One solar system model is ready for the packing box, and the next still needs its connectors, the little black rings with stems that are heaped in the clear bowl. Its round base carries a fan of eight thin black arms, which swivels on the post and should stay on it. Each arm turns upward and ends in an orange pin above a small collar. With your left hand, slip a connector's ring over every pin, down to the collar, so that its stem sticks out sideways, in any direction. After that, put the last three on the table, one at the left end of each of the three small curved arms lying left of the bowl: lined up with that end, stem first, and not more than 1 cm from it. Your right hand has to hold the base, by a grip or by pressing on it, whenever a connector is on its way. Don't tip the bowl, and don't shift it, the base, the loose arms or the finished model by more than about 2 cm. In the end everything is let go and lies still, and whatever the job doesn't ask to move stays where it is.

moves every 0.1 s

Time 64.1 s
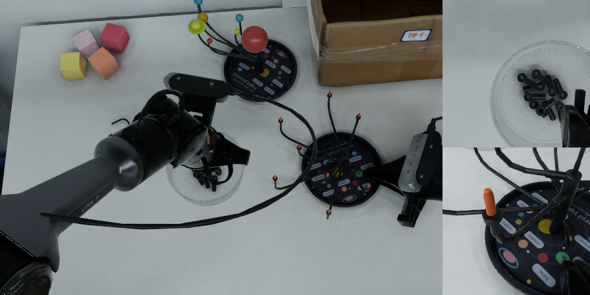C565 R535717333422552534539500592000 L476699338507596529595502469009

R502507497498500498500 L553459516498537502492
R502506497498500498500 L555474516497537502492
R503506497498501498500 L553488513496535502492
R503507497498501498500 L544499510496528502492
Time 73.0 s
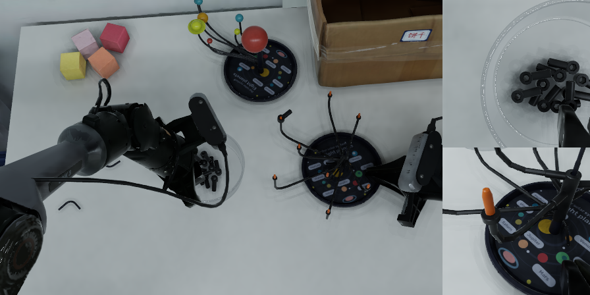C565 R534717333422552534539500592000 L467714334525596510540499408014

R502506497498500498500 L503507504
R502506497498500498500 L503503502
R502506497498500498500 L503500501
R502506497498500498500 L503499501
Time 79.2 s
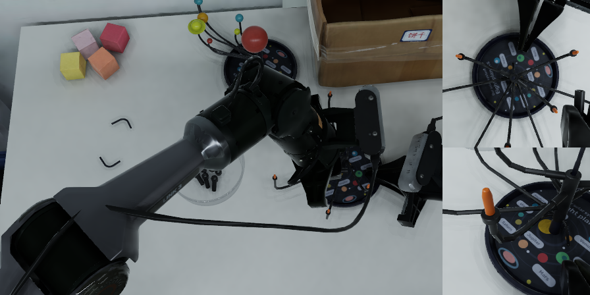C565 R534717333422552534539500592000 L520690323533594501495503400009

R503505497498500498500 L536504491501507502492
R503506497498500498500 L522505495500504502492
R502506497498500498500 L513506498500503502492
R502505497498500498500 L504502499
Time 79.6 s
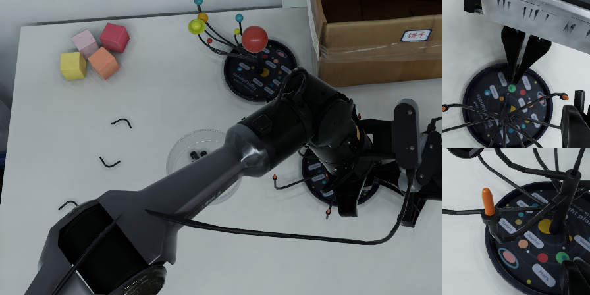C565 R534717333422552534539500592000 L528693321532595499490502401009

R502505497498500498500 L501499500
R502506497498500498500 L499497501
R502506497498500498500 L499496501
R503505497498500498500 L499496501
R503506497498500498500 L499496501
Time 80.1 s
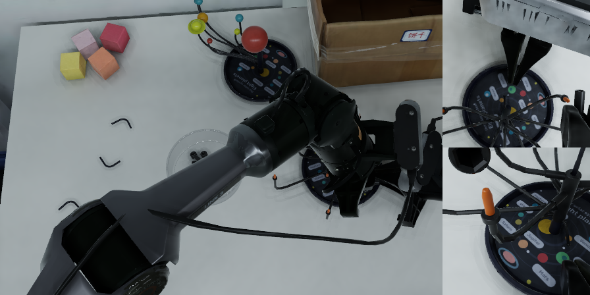C565 R534717333422552534539500592000 L528693321532595499489503401009

R502506497498500498500 L499497501
R502505497498500498500
R502505497498500498500
R502506497498500498500
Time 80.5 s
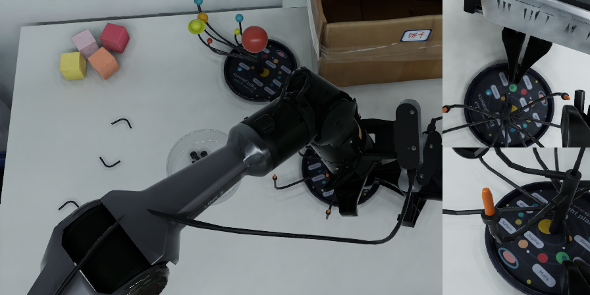C565 R534717333422552534539500592000 L528693321531595499489503401009

R502506497498500498500
R503506497498500498500 L503500500
R503506497498500498500 L505500501
R502505497498500498500 L506501501
R502506497498500498500 L505502500
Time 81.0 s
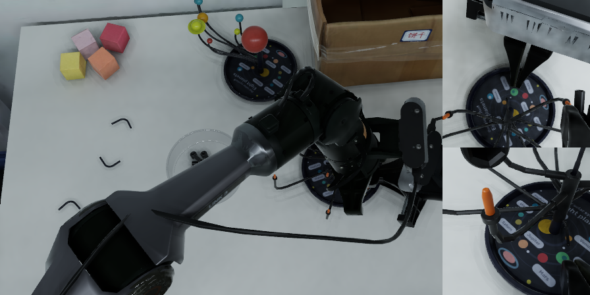C565 R534717333422552534539500592000 L530693321531595500489503401009

R502506497498500498500 L504502500
R502505497498500498500 L503501501
R502506497498500498500 L502506501
R503506497498500498500 L501511500
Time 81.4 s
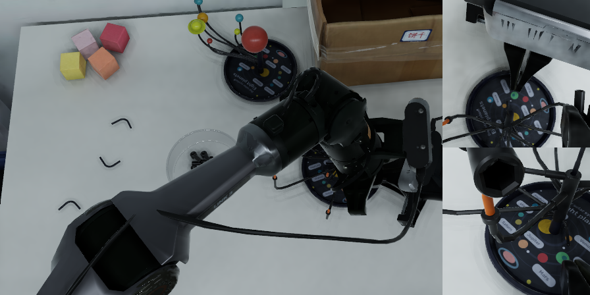C565 R534717333422552534539500592000 L531693321531595499489503401009

R503505497498500498500 L500510500
R502506497498500498500 L501507501
R502506497498500498500 L501504501
R502506497498500498500 L501503501
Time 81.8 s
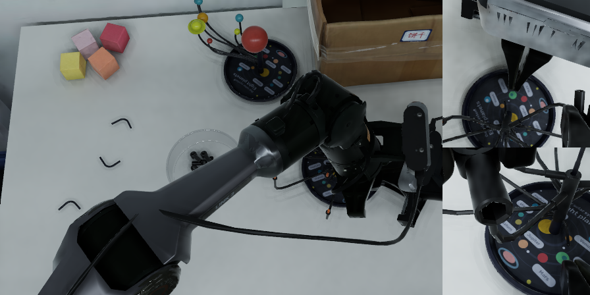C565 R534717333422552534539500592000 L530695321530595499489502401009

R502506497498500498500 L501502501
R502505497498500498500 L501502501
R503506497498500498500
R503506497498500498500
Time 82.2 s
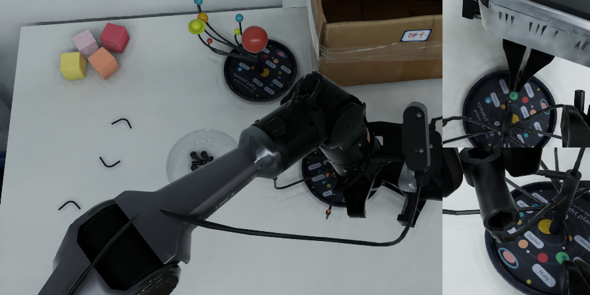C565 R534717333422552534539500592000 L530695321531595499489503401009

R502506497498500498500
R502506497498500498500
R502506497498500498500
R503506497498500498500 L500501500
R503505497498500498500 L500502500
R502505497498500498500 L501503500
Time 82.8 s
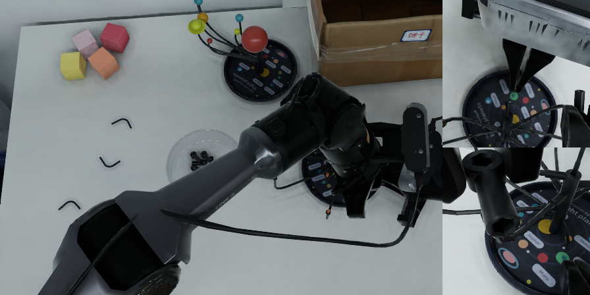C565 R534717333422552534539500592000 L530696321531595500489503401009

R502506497498500498500 L501504500
R502506497498500498500 L501506500
R502505497498500498500 L500507500
R502506497498500498500 L500508500
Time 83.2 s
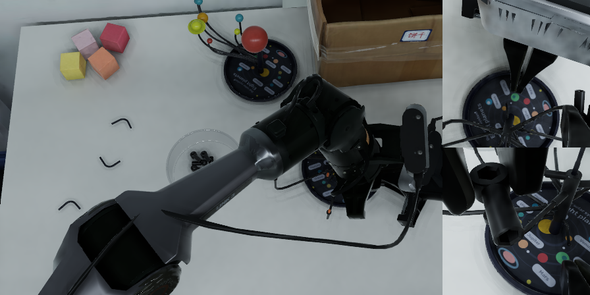C565 R534717333422552534539500592000 L531697321531595500489504401009

R502506497498500498500 L500507499
R503505497498500498500 L501506500
R503506497498500498500 L501505500
R502506497498500498500 L500504500
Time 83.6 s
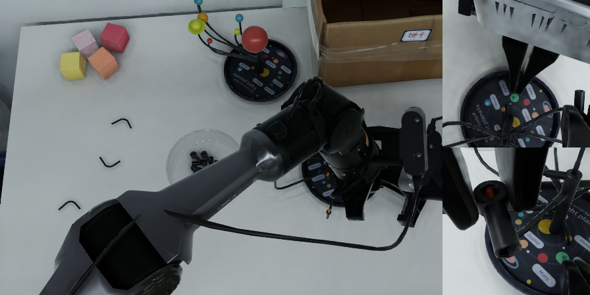C565 R534717333422552534539500592000 L530699321531595500489504401009

R502506497498500498500 L500502499
R502505497498500498500
R502505497498500498500
R502506497498500498500
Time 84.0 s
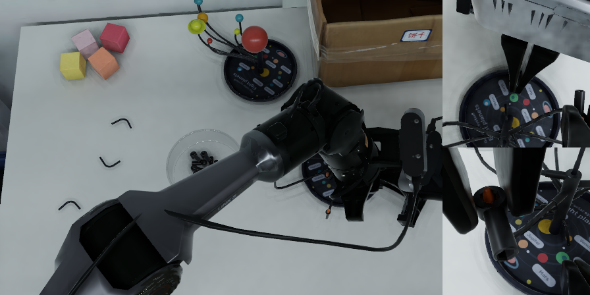C565 R534717333422552534539500592000 L530699321531595500489503401009

R503506497498500498500
R503505497498500498500
R502505497498500498500
R502506497498500498500 L500500500500500500514
R502506497498500498500 L500500500500500500511
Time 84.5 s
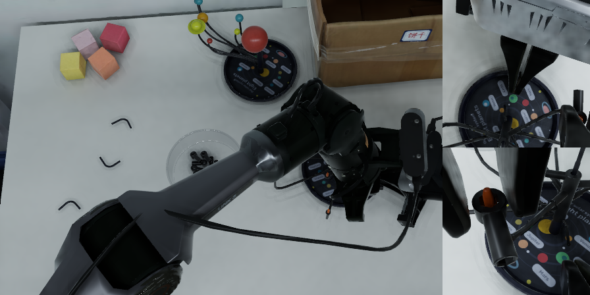C565 R534717333422552534539500592000 L531699321531595500489503401012

R502505497498500498500 L500492500500500500507
R502505497498500498500 L500484500
R503506497498500498500 L489480505498491501500
R503506497498500498500 L477479509496483502500
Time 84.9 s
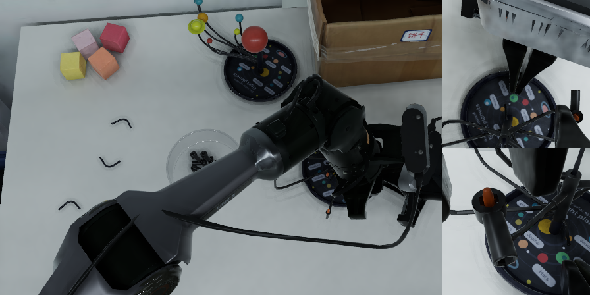C565 R534717333422552534539500592000 L530696321531595500493502400019

R502505497498500498500 L462484514493469504500
R502505497498500498500 L451489520492459506500
R502506497498500498500 L447495522491451507494
R502505497498500498500 L448497521492447506494
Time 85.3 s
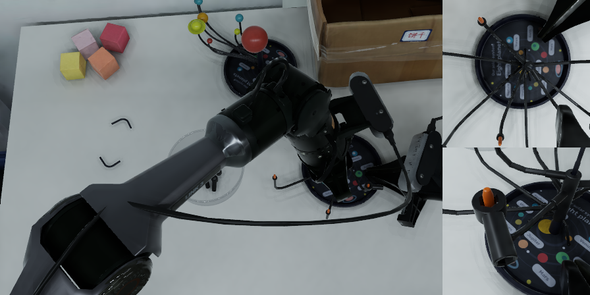C565 R534717333422552534539500592000 L516694327524597504538494407016

R502506497498500498500 L450499519493446505500
R503506497498500498500 L453499519494445504500
R503505497498500498500 L456500520496445503500
R502505497498500498500 L456500521498445503500
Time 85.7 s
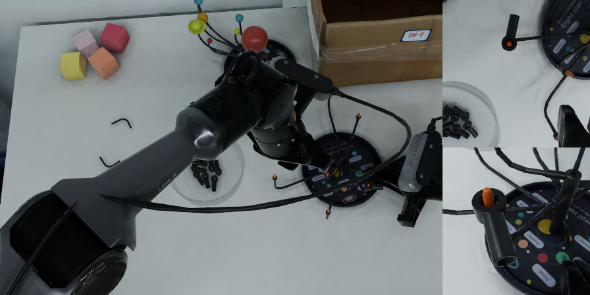C565 R534717333422552534539500592000 L502695331513599508585493447014

R502506497498500498500 L456502521499445503500
R502506497498500498500 L455503521501444502500
R502506497498500498500 L454506521502444502500
R503505497498500498500 L454508522503444502500
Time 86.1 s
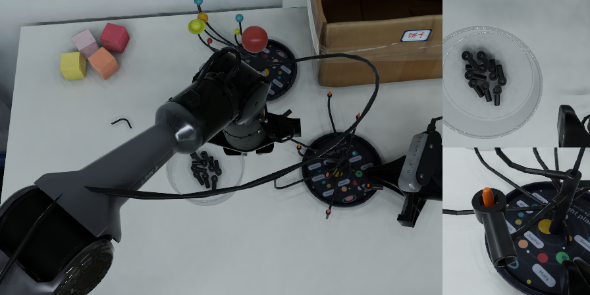C565 R534717333422552534539500592000 L489698337502599512600497507014

R503505497498500498500 L456512521503448502500
R502506497498500498500 L458516519503452503500
R502506497498500498500 L465522515502461504500
R502505497498500498500 L471528512500469505500
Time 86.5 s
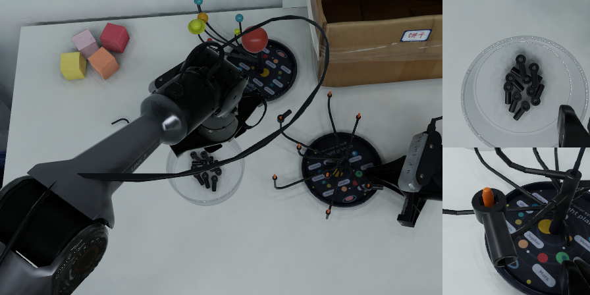C565 R534717333422552534539500592000 L477703343492599513583499556014

R502506497498500498500 L480525508500479504500
R502506497498500498500 L488520506500486504500
R503506497498500498500 L493510505501493503500
R503506497498500498500 L495503504501497502500
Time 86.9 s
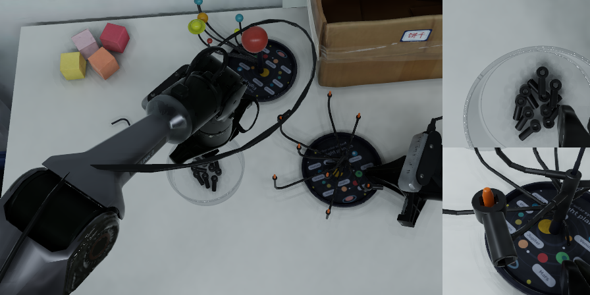C565 R534717333422552534539500592000 L474710344488599510574502567014

R502506497498500498500 L496499504
R502505497 L496498505
R502505497498500498500 L496498505
R502506497498500498500 L497498504
R502506497498500498500 L497499503
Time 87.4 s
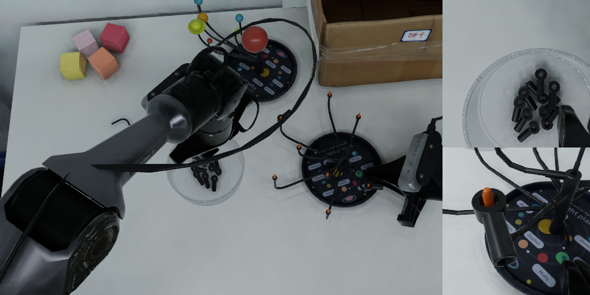C565 R534717333422552534539500592000 L474710344487599511574502568014

R503506497498500498500 L498499502
R503506497498500498500
R502506497498500498500
R502506497498500498500
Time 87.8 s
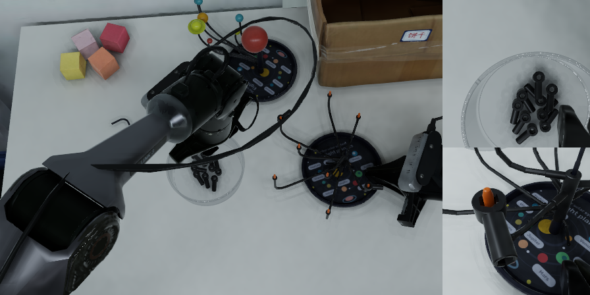C565 R534717333422552534539500592000 L474709345487598512574502568014

R502506497498500498500
R502506497498500498500 L496502500
R502506497498500498500 L493503500
R503506497498500498500 L488505499
R503506497498500498500 L485506498
R502506497498500498500 L485506499
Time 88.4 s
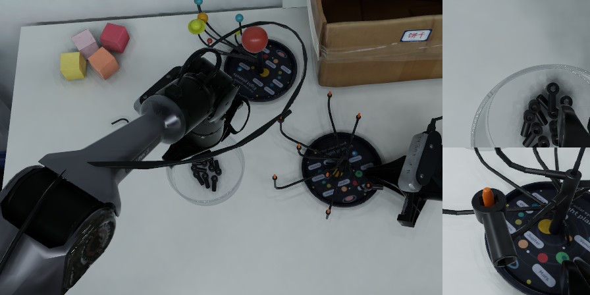C565 R534717333422552534539500592000 L470712344486598510572503569014

R502506497498500498500 L486504500
R502506497498500498500 L489503500
R502506497498500498500 L491503500
R502506497498500498500 L494504500
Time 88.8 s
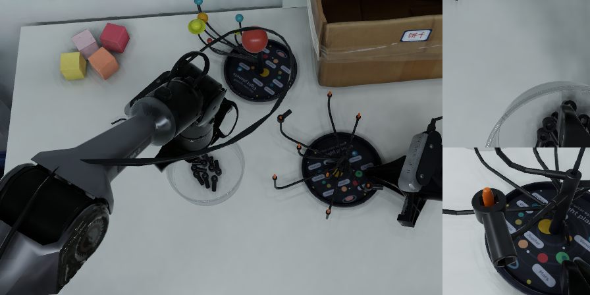C565 R534717333422552534539500592000 L466715345486598510572503569014

R503506497498500498500 L495505500
R503506497498500498500 L497504500
R502506497498500498500 L499504499
R502506497498500498500 L499503499
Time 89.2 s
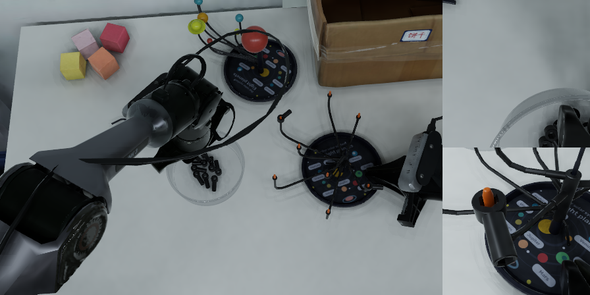C565 R534717333422552534539500592000 L465716345487598512573502569014

R502506497498500498500 L499502498
R503506497498500498500 L499502497
R502506497498500498500 L499502497
R502506497 L499501498
R502506497 L499501498
